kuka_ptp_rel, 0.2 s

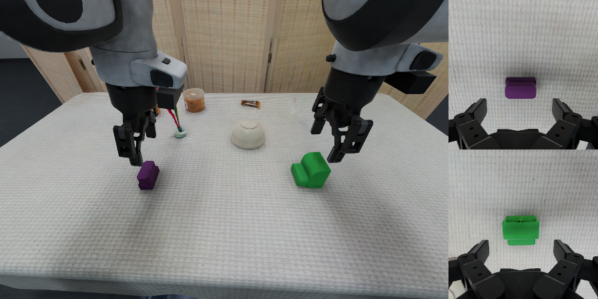R joints 21 -6 -16 -156 -4 150 52, 397 -217 115, 0 0 -100, -100 -1 0, 85. L joints -9 -3 -7 -153 16 146 15, 393 168 109, -1 17 -99, -100 -2 0, 85. Camera 105 -17 362, 74 3 -67, 2 -100 -2

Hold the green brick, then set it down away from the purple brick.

R: PTP_REL {A1 -0.03, A2 -0.08, A3 -0.02, A4 0.02, A5 -0.03, A6 -0.08, A7 -0.02}
R: GRIP(84.5)
